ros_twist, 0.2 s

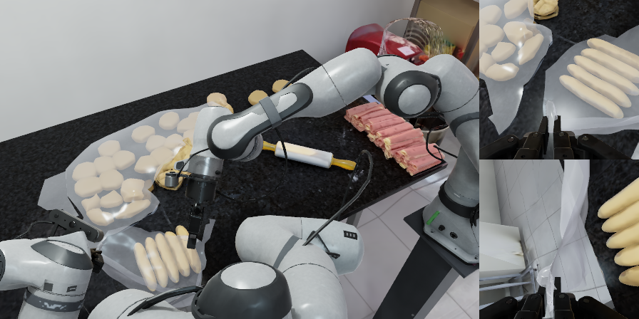R 224 459 174, -54 50 -68, 65 -27 -71, 10. L 311 684 176, 41 -41 -81, -82 -56 -13, 9. Camera -327 629 1057, 61 -34 -72, -49 -87 0

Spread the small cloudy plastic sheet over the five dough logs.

right_twist: {linear: {x: 0.000, y: -0.004, z: 0.005}, angular: {x: -0.01, y: -0.02, z: 0.00}}
right_gripper: {position: 0.000}
left_twist: {linear: {x: 0.002, y: -0.006, z: 0.003}, angular: {x: -0.03, y: -0.02, z: -0.01}}
left_gripper: {position: 0.000}
